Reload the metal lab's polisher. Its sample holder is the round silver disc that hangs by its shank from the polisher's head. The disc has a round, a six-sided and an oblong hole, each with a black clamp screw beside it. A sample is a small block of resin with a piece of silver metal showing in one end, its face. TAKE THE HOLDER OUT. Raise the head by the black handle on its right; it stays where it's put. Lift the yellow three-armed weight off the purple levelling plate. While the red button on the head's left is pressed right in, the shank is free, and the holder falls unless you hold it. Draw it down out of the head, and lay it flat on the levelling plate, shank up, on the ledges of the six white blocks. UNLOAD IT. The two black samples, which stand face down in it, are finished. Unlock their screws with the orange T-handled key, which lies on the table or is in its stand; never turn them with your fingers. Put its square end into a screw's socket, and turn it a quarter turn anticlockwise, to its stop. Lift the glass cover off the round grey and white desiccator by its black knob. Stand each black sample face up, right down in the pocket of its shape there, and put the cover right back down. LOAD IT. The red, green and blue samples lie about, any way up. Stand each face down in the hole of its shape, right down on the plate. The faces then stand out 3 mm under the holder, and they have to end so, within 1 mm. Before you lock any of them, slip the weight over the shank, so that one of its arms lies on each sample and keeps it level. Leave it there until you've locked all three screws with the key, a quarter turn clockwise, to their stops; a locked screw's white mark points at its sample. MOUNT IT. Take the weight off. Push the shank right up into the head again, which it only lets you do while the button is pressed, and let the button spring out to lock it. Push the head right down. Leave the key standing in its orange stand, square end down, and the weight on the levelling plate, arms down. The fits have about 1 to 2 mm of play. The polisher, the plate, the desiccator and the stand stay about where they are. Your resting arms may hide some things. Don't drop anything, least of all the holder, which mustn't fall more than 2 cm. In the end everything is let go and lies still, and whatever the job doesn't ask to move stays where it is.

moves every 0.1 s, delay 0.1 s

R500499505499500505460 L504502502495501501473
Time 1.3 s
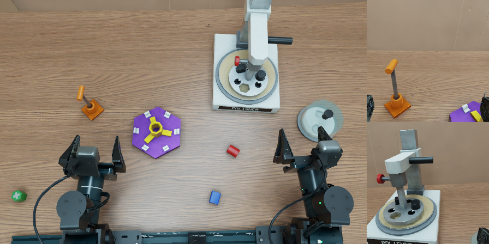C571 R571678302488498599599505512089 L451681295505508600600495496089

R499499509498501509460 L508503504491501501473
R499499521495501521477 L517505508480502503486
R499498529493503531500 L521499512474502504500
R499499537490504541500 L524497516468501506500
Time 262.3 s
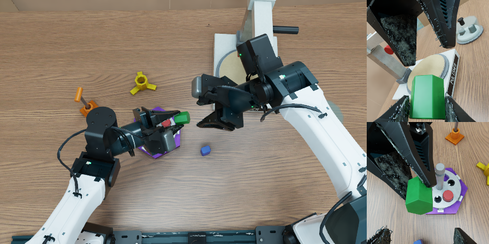C571 R510670307425566492498510599049 L498674306589519541523557421028

R500496500
R500497500
R500497500
R498498499
R496499499
R492502498501499501500
R489505497
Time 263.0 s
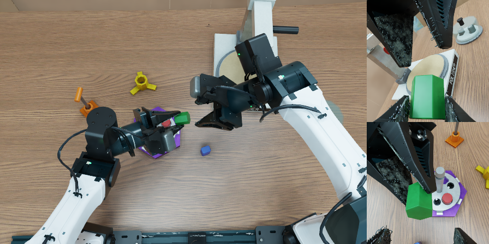C571 R508669307425565492496508600049 L498674306589519540523557421028

R487510495
R488515494496501499500
R492520494494502497500
R494520496495503497500
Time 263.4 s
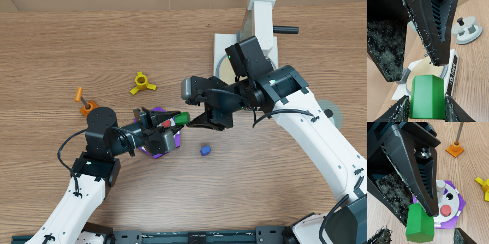C571 R503669306423563492493505600049 L498674305589519540523557421028

R496520498495503497500
R499521498494503496500
R502519499495503496500
R503518500495503496500
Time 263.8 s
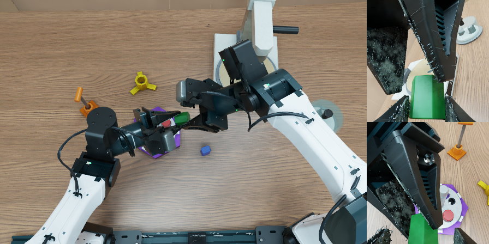C571 R501670305423563492493505600049 L498674305589519540523557421028

R504518500495503495500
R504517500495503495500
R504517500495503496500
R503517500495503496500
R503517499495503496500
R503517499496503496500
R503517500496502496500
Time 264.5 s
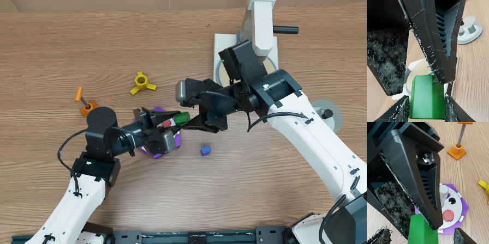C571 R501670305423563492494505600049 L498674305589519540523557421028

R504517500496502496500
R504516500496502496500
R504516500496503496500
R504516500496502496500
R504516500496502496500
R504516500496502496500
R504516500496502496500
R504516500496502496500
R504516500496502496500
R504516500496502496500
R504515500496502496500
R503512500497502497500
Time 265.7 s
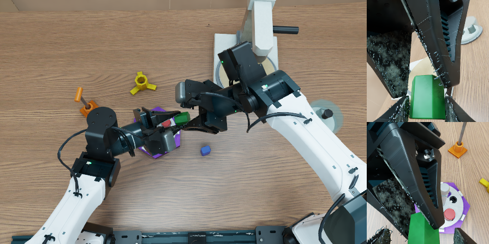C571 R501673305424564491494507600050 L498674305589519540523557421028

R502507500498502498500
R502504500
R501502500
hold
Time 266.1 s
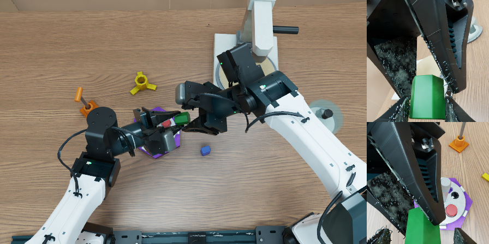C571 R501674305425565491495508600050 L498674305589519540523557421028

hold
R501501500499501499460
R501501500499501499460
R500501500499500500471
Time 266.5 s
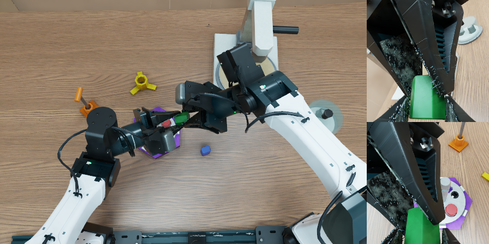C571 R502674305425565491496509600025 L498674305590519540523557421028

R500501500499500500476
R500501500499500500476
R500501500499500500476
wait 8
L500499500500500500518
L500499500500500500518
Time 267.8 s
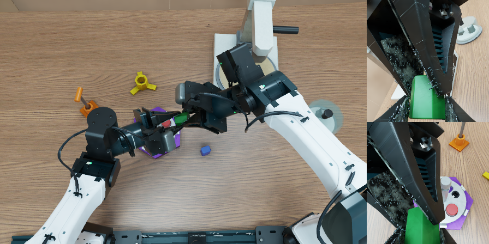C571 R502674305425565491496509599025 L498675305589519540523556421029

L500499500500500500516
R500497500
R500497500
R500496500
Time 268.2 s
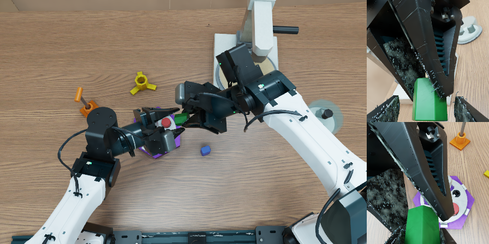C571 R502675305425566490496510599025 L498675305589519540523556421045

R500496500
R500496500
R500496500 L492495498503499500500
R500496500 L485490496505498501500
R502495500 L473489490505497501500
R504493500 L463491486505497501500
R504493497504496498490 L452495484504492501500
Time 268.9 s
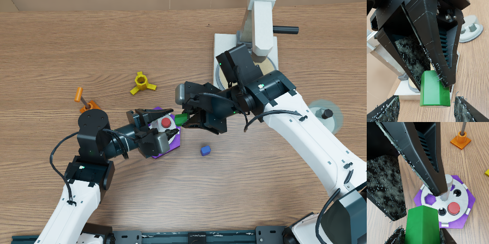C571 R502676304426566489496512599025 L491672303588520544526557422045

R504493495508492495490 L446497483504489501500
R498497494516485490490 L440498485504483501500
R493503493522479484490 L437499488504478502500
R488511494526472478490 L435502489504475502500
